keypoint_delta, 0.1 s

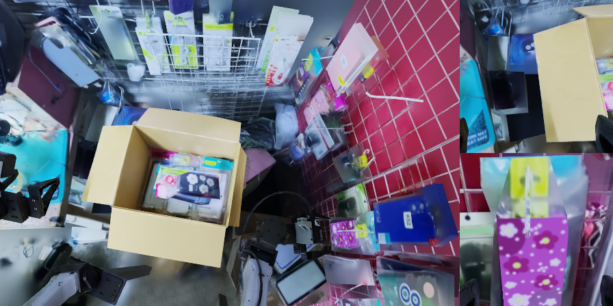R 299 729 57, 100 2 -2, -2 -2 -100, 86. L -396 533 152, 14 65 74, 98 0 -19, 91. Camera 963, 4 92 38, 100 -4 0

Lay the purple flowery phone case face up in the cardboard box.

R503494504501489503500501494 L500500500504500499496500501
